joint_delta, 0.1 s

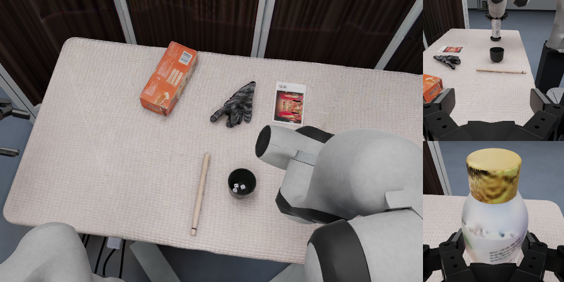R joints 53 7 -36 -148 -65 116 105, 414 -311 147, 13 -85 -50, -99 -15 0, 60. L joints -55 -43 111 -118 -12 86 83, 305 500 244, 14 -93 -34, -99 -15 1, 85. Camera -3 -6 1059, 42 9 -90, 21 -98 0

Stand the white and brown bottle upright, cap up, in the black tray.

R498514502504502509506460 L500500500500500500500501
